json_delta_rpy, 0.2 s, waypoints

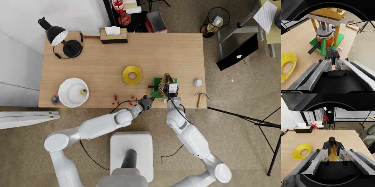R 692 -293 259, 90 3 -44, 3 -100 -1, 19. L 568 -212 141, 46 -67 -58, -83 -56 -1, 3. Camera 474 -110 1127, 13 0 -99, -2 -100 0

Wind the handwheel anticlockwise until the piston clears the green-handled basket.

{"right": {"position": {"x": -1.5, "y": 9.7, "z": 0.0}, "rotation": {"roll": 0.1, "pitch": -0.1, "yaw": 0.5}, "grip": 0.00}, "left": {"position": {"x": 0.0, "y": -0.4, "z": -9.5}, "rotation": {"roll": 0.2, "pitch": 0.8, "yaw": -0.1}}}
